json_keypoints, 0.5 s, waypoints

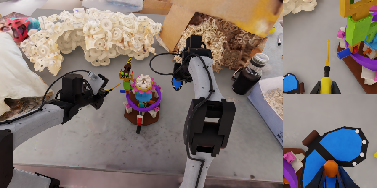R 516 -209 165, 45 7 -89, 0 -100 -8, 16. L 408 121 147, 75 -40 -53, -52 -85 -8, 12. Camera -48 -95 761, 60 7 -80, 12 -99 0
{"right": {"points": [462.3, -218.3, 271.6, 516.2, -191.4, 166.2, 516.2, -227.1, 163.2]}, "left": {"points": [318.5, 169.3, 210.8, 399.6, 107.5, 145.5, 416.3, 135.1, 148.2]}}

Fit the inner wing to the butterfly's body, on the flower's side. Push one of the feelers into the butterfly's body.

{"right": {"points": [420.5, -119.8, 350.9, 456.5, -63.7, 250.5, 469.1, -79.9, 248.1]}, "left": {"points": [223.4, 101.4, 266.1, 325.6, 87.4, 204.1, 329.0, 106.6, 208.5]}}
